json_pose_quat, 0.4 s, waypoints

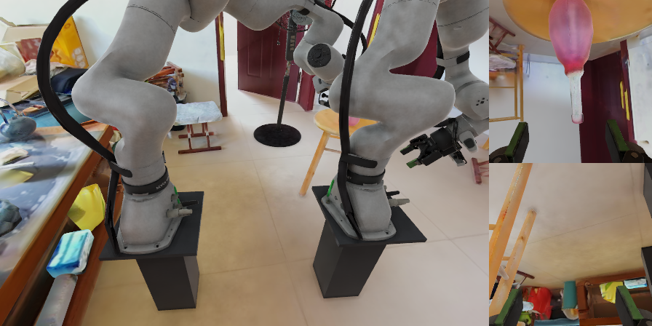R 200 -611 338, 22 60 -77, -94 34 -1, 91. L 395 -435 558, 55 -69 -47, 79 61 2, 77. Camera -524 66 847, 82 -5 -57, -6 -100 0
{"right": {"position": [0.200, -0.611, 0.338], "rotation": [0.281, -0.542, 0.768, 0.194], "gripper": 0.091}, "left": {"position": [0.395, -0.435, 0.558], "rotation": [0.465, 0.382, 0.769, -0.218], "gripper": 0.077}}

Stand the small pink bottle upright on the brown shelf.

{"right": {"rotation": [0.281, -0.542, 0.768, 0.195]}, "left": {"position": [0.469, -0.506, 0.520], "rotation": [0.504, 0.352, 0.753, -0.237]}}
